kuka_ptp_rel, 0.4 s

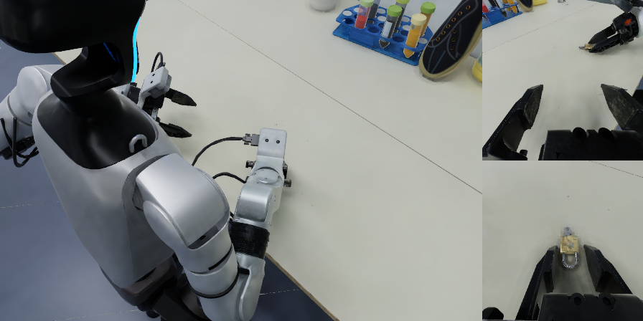R joints -6 -18 21 -32 12 57 9, 275 -41 9, 65 48 -59, 59 -81 0, 35. L joints 24 38 12 -36 -22 22 -43, 210 139 57, 61 -65 -44, -74 -68 -2, 82. Camera -121 -357 669, 43 44 -79, 71 -70 0

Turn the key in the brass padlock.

R: PTP_REL {A1 -0.11, A2 0.58, A3 0.18, A4 -0.38, A5 -0.08, A6 1.01, A7 -0.26}
R: GRIP(0.0)
